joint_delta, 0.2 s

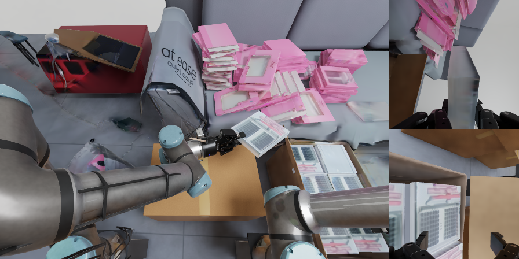R joints -3 -52 95 -83 -93 -92, 101 -719 -8, -2 77 -64, -2 64 77, 87. L joints 33 -73 121 -47 -253 -100, 397 -202 189, 28 -96 0, 17 5 98, 37. Camera 67 -28 778, 53 2 -85, 2 -100 -1

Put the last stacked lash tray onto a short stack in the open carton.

R500500500500500500501 L389457503541354582463
